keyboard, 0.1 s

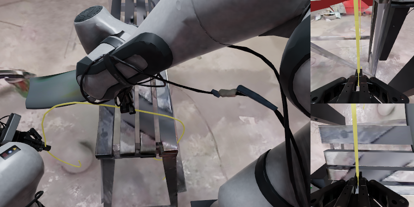R -60 599 451, 21 98 0, -7 2 100, 6. L -416 836 429, 79 61 5, 5 1 -100, 6. Camera 1605, 2 78 63, 100 -3 0

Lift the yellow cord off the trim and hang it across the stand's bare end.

R> a3 f1 x5 L> d5 f12 l1 x5
